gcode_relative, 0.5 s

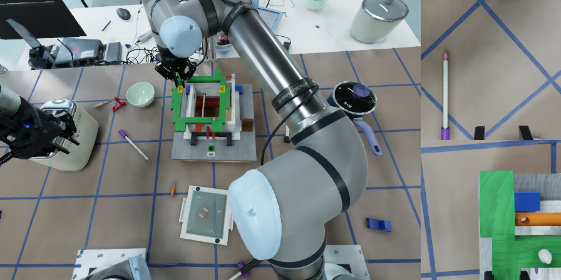R 655 103 250, -2 2 -100, -6 -100 -2, 20. L 392 373 334, 0 0 -100, -76 65 0, 28. Camera 182 -28 795, 41 4 -91, -2 -100 -6

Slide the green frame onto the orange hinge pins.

T1 G91 G1 X0.2 Y-5.1 Z0.0 A0.0 B0.0 C0.0 S0.0
T2 G91 G1 X0.0 Y0.0 Z0.0 A0.0 B0.0 C0.0 S27.4
